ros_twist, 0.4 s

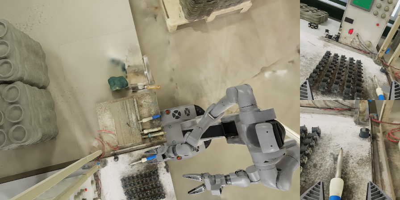R 575 53 51, 78 10 -61, 12 -99 -1, 65. L 364 253 184, 95 -1 -33, 10 -94 32, 119. Camera 523 -195 1444, -4 -11 -99, -97 23 2

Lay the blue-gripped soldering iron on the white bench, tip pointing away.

right_twist: {linear: {x: -0.077, y: -0.011, z: 0.102}, angular: {x: 0.02, y: -0.10, z: 0.01}}
right_gripper: {position: 0.066}
left_twist: {linear: {x: 0.000, y: 0.000, z: 0.000}, angular: {x: 0.00, y: 0.00, z: 0.00}}
left_gripper: {position: 0.119}
